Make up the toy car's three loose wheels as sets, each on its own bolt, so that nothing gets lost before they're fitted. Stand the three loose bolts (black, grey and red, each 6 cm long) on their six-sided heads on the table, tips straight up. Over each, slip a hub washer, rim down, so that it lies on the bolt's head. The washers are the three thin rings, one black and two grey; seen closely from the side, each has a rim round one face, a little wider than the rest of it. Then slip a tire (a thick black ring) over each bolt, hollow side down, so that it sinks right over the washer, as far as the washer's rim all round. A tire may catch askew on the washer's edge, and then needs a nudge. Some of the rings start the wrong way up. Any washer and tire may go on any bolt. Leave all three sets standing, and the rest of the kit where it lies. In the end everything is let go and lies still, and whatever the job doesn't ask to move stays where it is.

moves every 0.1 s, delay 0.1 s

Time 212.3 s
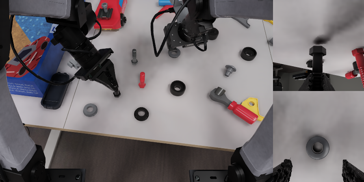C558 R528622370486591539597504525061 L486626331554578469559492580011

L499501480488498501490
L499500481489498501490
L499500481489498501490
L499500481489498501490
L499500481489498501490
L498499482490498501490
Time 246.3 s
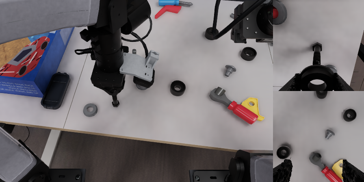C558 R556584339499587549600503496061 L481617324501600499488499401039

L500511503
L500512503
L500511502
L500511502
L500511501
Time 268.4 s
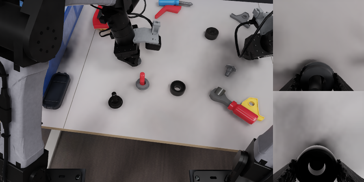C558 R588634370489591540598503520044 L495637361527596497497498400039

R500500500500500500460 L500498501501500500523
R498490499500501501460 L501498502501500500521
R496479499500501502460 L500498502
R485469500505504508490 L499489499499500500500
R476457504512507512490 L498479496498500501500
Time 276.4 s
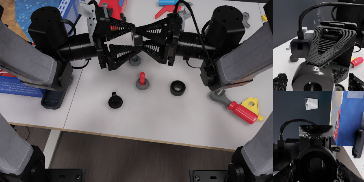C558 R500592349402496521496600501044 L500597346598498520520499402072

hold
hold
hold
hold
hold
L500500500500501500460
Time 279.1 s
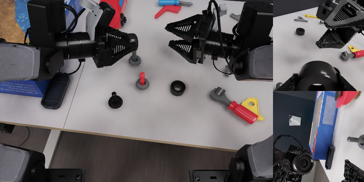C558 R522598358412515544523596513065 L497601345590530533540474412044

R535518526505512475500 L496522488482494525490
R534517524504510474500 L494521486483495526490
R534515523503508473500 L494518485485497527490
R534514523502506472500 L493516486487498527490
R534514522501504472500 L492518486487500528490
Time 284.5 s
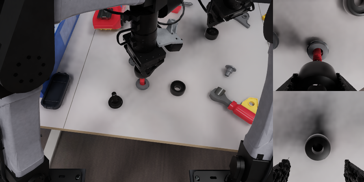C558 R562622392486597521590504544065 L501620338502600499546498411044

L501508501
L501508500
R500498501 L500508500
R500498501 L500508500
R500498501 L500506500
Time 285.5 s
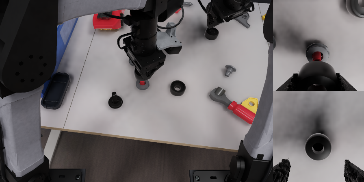C558 R562622392486597521590504544065 L501622338502600499548498412044

R500498501
R500498501
R500498501
R500498501
hold
R500498501
hold
hold
R500498501
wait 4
R500505503 L500501500
R501512506502500499500 L500503500499500501490
R500521507 L500507500498500502490
R500529507 L500509500498500502490
R499529504 L500509500498500502490
R499530504 L502512502
R499532503 L504514503500500500490
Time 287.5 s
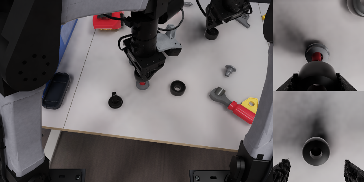C558 R562624394486596524590502544065 L501624338501600498548498412044

R498535501497500500500 L505516504501500499490
R499533500496500500500 L504513504
R498534498495500500500 L504512504
R498536497494500500500 L504512504
R498538496494500501500 L502514503
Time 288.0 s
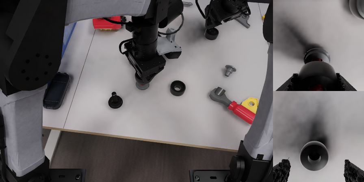C558 R562625395486596526590501544065 L502627338501600499548498412044

R498538496494500501500 L501515502
R499537495494500501500 L501515501
R499536495494501500500 L501512502
R499535495494501500500 L502509503
R499535495494500501500 L502506503
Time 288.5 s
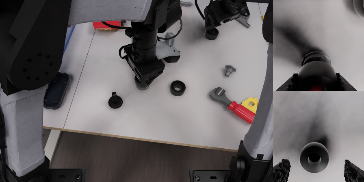C558 R562626395486596526590501544065 L501630338501600499548498412044

R499534496494500501500 L502506503
R499530495494500501500 L501506502
R499520496496500500500 L501506502
R499507499 L501505501
R499498502 L500503501
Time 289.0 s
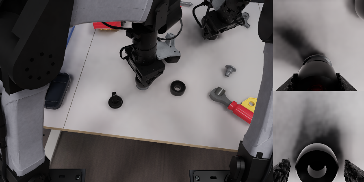C558 R561635393486597520590504544065 L502631338501600499548498412044

R500497502
R501498500
R501498500
R501498500
R501498500
R501498500
R500498500
R500498500
R500498500
R500498500
R500498500
R500498500
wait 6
L500501500
L500503499
L500506499499500501490
L500508500
L501508501499500501490
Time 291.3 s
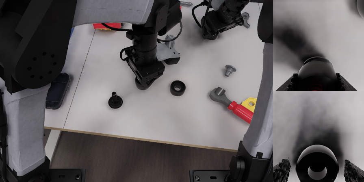C558 R561635393486597521590504544065 L501632338501600498548498412044

L501507501
L501507501
L501507501
L501507501
L501506501
L501507501
L501506501
L501506501
L500503500
L500499500
L500499500499500501528
L500499500499500501528
L500499500499500501525
L501495501
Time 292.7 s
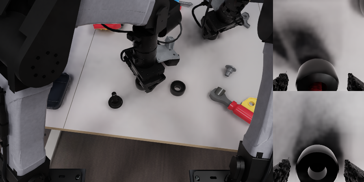C558 R561635393486597521590504544065 L501634338499600497548497412071

L500486500
L499480499500500500500
L497476499
L495473500501499499500
L495477500
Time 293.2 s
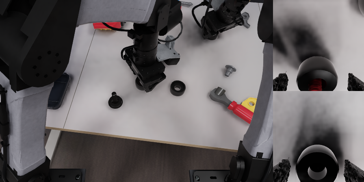C558 R561635393486597521590504544065 L501632338498600496548497412071

L497479499
L498479501502500498500
L499480502503500498500
L500480503503500497500
L500480503503500497500
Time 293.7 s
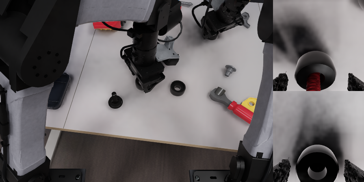C558 R561635393486597521590503544065 L500631337497600495548497412071

L500482503503500497500
L500489502
L500497500
L500502499
L500503499
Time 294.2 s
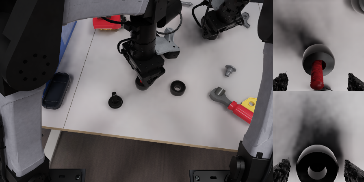C558 R561635393486597521590503544065 L500626338500600498549498413071

L500503500
L500503500
L501503500
L500503500
L500503500
L500503500
L500503500
L500503500
L500503500
L500503500
L500502500
L500502500
L500502500
L500502500
R500500501500500500460 L499493499499499501500
R500500501500500500460 L497483498
R500500501500500500460 L488472499502493500500
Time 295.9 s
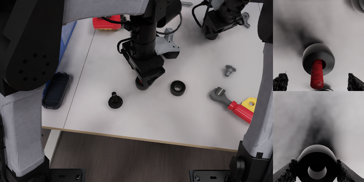C558 R561635393486597521590503544044 L500625338500600498548498413071

R500500501500500500460 L478464499505488498500
R500500501500500500460 L478467498505488498500
R500491499499501500460 L471462496507484496500
R500481497 L465463494508482496500
R488473493 L456466492508478496500
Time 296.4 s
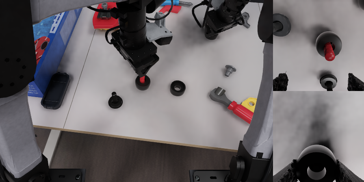C558 R561633394486597520590504544044 L493615339504600504559501420071

R477468488 L455464494510477495500
R466471482500500500490 L460468495510478496500
R460479477 L466474496509481496500
R462491472 L470479496507482497500
R465498471496501500490 L470482496507483497500
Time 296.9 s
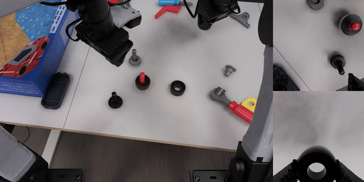C558 R549620389485596524589502546044 L479605338508598516577504437071

R467500472495501500490 L470481496508483496500
R466498472496501500490 L470480495508483496500
R465496473497501499490 L471480497509484496500
R465495471497501499490 L471481497509484496500
R466496472496501499490 L471483497508484496500
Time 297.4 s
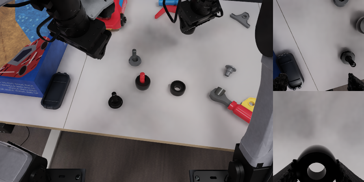C558 R533616380484596522588503548044 L468599338508596526588505453071

R468496472496501499490 L471483497508484496500
R469498471496501499490 L472483498509484495500
R469498470495501498490 L473484497509484495500
R468497471496501498490 L474484498509484495500
R468497472496501498490 L475484499510484495500
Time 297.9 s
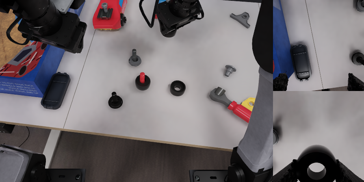C558 R517611371483596521586504551044 L456594338506594534596504471071

R471496474497502498490 L476486500510485495500
R483499481497502498490 L484489500508489495500
R486499485498502498490 L486489502509490495500
R488499488498502498490 L487489503509490495500
R485498488 L486489504510490495500
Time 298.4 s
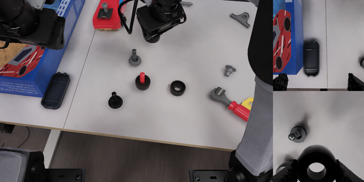C558 R506609364483597519586505551044 L447592336502592539599504486071

R484496490500500498490 L489488505511491495500
R487495493 L492488505510492495500
R494496497 L498490506509495495500
R497498499 L498490506509495495500
R498500499501501499490 L498490505509496495500
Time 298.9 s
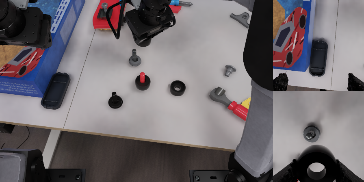C558 R501608361483597518585505552044 L442591336500590543600503495071

R496502498 L496490504509495495500
R495503497501499499490 L496489505509495496500
R495504496 L497490505509495496500
R497505497 L498490505509496496500
R499505499 L500491505508497496500
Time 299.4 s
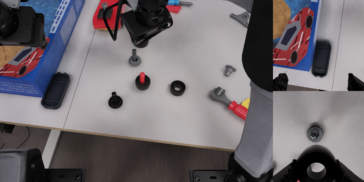C558 R499608360483597518585505553044 L439590336498590544600502500071

R501505500 L503491506508498496500
R501505500 L505491506508499496500
R501505500 L505491506508499497500
R501505500 L504492506507499497500
R501505500 L504492506506499497500
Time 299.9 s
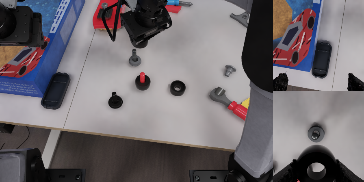C558 R499608360483597518585505552044 L439589336499588547600501502071

R501503500 L503495505504499498500
R500501501 L502498503
hold
hold
hold
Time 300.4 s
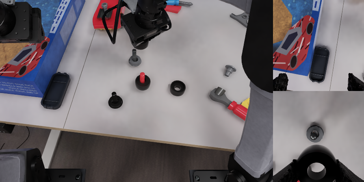C558 R499609360484597519585504552044 L440588338500586551600498503071

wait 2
R493507504
R486513508500500501490
R487513508
R487519510
R488524511
R488527511
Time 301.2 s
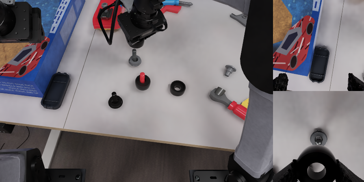C558 R496610361482596521585504553044 L440588338500586551600498503071

R492525510
R496521510
R500519510
R502520509
R504524506497501498490
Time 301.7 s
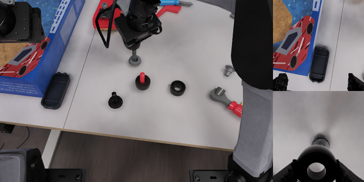C558 R493612363481596522585504553044 L440588338500586551600498503071

R505528504496500497490
R505530502495500497490
R505527502495500497490
R505524503496500497490
R504521503496500497490
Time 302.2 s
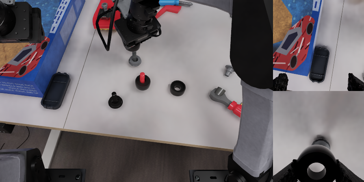C558 R493615363481596522585504553044 L440588338500586551600498503071

R504521503496500497490
R505521502496500497490
R505521502496500497490
R505518502496500497490
R505511502
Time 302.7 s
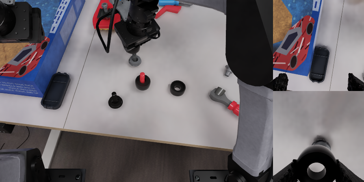C558 R494619363483597519585504553044 L440588338500586551600498503071

R503503502
R501498501
R500497500
R500497500
R500498500
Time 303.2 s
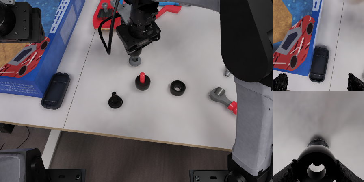C558 R495621364484597518585504553044 L440588338500586551600498503071

R500498500
R500498500
R500498500
R500498500
R500498500
R500498500
R500498500
R500498500
R500498500
R500498500
R500498500
R499498501
R500500500
R500502500
R500507499499500499490
R501510498497500499490
R501515499499500499490
R500518501500500500490
R500520501
R501523500
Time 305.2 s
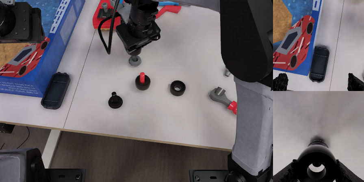C558 R494621364483597520585504553044 L440588338500586550600498503071

R502525499
R502524498
R502524497
R502523497
R502521497
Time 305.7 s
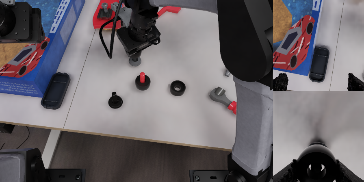C558 R495624364483597520585504553044 L440588338500586550600498503071

R501518498
R501516498
R501516498
R502516497
R502516497
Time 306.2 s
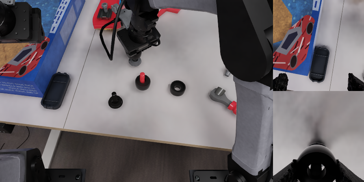C558 R495625364483597520585504553044 L440588338500586550600498503071

R502514497
R500508499
R500502501
R499499501
hold
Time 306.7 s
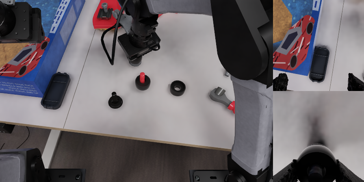C558 R495629364484597519585504553044 L440588338500586550600498503071

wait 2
R500502499
R500503499
R500506499499500500490
R500508499498500499490
R500510500
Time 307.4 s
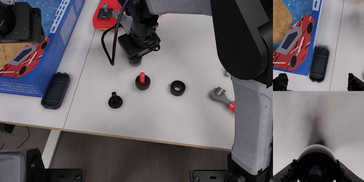C558 R495630364484597519585504553044 L440588338500586550600498503071

R500507500
R499503500
hold
hold
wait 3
R499500501499500500523
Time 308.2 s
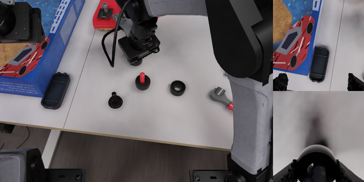C558 R495632363485597517585504553044 L440588338500586550600498503071

R499500501499500500523
R499500501500500500521
R499498501
R500488498499500500500
R502479496498500499500
